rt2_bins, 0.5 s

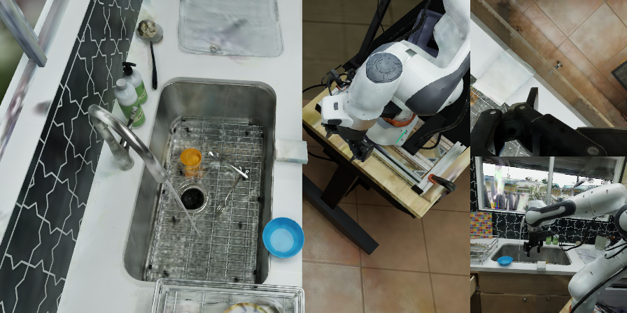R 370 4 416, -1 -3 -100, 4 100 -3, 88. Camera 925 188 1346, -31 -34 -89, -74 67 0

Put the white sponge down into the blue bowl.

0 142 81 114 130 127 60 0
